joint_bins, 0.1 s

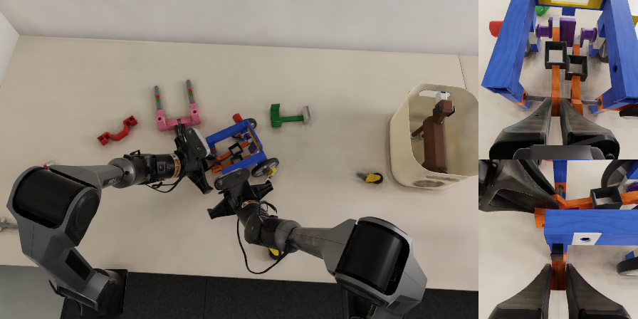R joints 64 110 -46 73 -24 -45, 252 30 40, 60 33 -73, 49 -87 0, 14. L joints -22 106 -38 69 -29 -37, 317 84 50, 39 -59 -71, -84 -55 0, 8. Camera -3 0 878, 37 2 -93, 6 -100 0

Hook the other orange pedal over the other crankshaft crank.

128 128 128 129 128 127 0 128 128 128 128 128 128 0
